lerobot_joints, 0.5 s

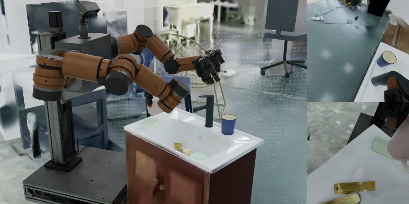R joints -7 78 124 33 -113 -79 67, 345 -28 134, -51 2 -86, -34 -92 18, 58, tips -89 -63 157, -124 -147 144, -93 -158 143, -37 -90 42, -19 -109 35. L joints -141 -83 -118 54 -83 -82 -67, 629 104 249, 38 -14 -91, 62 -69 37, 106, tips -94 60 159, -144 173 149, -121 195 145, -37 90 43, -18 109 35. Camera 942 -1677 778, -32 88 -34, 94 34 0
{"right_j1.pos": -7.1, "right_j2.pos": 78.1, "right_j3.pos": 123.6, "right_j4.pos": 32.7, "right_j5.pos": -112.9, "right_j6.pos": -79.3, "right_j7.pos": 67.4, "right_grip.pos": 38, "right_thumb_x.pos": -88.8, "right_thumb_y.pos": -63.4, "right_thumb_z.pos": 156.7, "right_index_x.pos": -124.3, "right_index_y.pos": -146.5, "right_index_z.pos": 144.4, "right_middle_x.pos": -93.2, "right_middle_y.pos": -157.6, "right_middle_z.pos": 143.4, "right_ring_x.pos": -37.5, "right_ring_y.pos": -90.5, "right_ring_z.pos": 42.3, "right_little_x.pos": -18.6, "right_little_y.pos": -108.8, "right_little_z.pos": 35.1, "left_j1.pos": -140.9, "left_j2.pos": -82.6, "left_j3.pos": -118.3, "left_j4.pos": 53.5, "left_j5.pos": -82.5, "left_j6.pos": -81.7, "left_j7.pos": -67.4, "left_grip.pos": 70, "left_thumb_x.pos": -93.6, "left_thumb_y.pos": 60.4, "left_thumb_z.pos": 159.3, "left_index_x.pos": -144.2, "left_index_y.pos": 173.4, "left_index_z.pos": 148.9, "left_middle_x.pos": -121.0, "left_middle_y.pos": 195.3, "left_middle_z.pos": 144.9, "left_ring_x.pos": -36.7, "left_ring_y.pos": 90.3, "left_ring_z.pos": 43.0, "left_little_x.pos": -18.5, "left_little_y.pos": 109.2, "left_little_z.pos": 35.0}

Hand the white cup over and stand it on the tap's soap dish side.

{"right_j1.pos": -7.1, "right_j2.pos": 78.1, "right_j3.pos": 123.6, "right_j4.pos": 32.7, "right_j5.pos": -112.9, "right_j6.pos": -79.3, "right_j7.pos": 67.4, "right_grip.pos": 36, "right_thumb_x.pos": -88.8, "right_thumb_y.pos": -63.2, "right_thumb_z.pos": 156.8, "right_index_x.pos": -124.1, "right_index_y.pos": -146.5, "right_index_z.pos": 145.1, "right_middle_x.pos": -92.8, "right_middle_y.pos": -157.4, "right_middle_z.pos": 144.0, "right_ring_x.pos": -37.4, "right_ring_y.pos": -90.5, "right_ring_z.pos": 42.8, "right_little_x.pos": -18.6, "right_little_y.pos": -108.9, "right_little_z.pos": 35.5, "left_j1.pos": -132.7, "left_j2.pos": -76.4, "left_j3.pos": -117.7, "left_j4.pos": 58.0, "left_j5.pos": -96.1, "left_j6.pos": -107.7, "left_j7.pos": -47.6, "left_grip.pos": 70, "left_thumb_x.pos": -93.7, "left_thumb_y.pos": 60.4, "left_thumb_z.pos": 159.3, "left_index_x.pos": -144.3, "left_index_y.pos": 173.5, "left_index_z.pos": 148.9, "left_middle_x.pos": -121.0, "left_middle_y.pos": 195.3, "left_middle_z.pos": 144.9, "left_ring_x.pos": -36.8, "left_ring_y.pos": 90.5, "left_ring_z.pos": 43.1, "left_little_x.pos": -18.8, "left_little_y.pos": 109.4, "left_little_z.pos": 34.4}
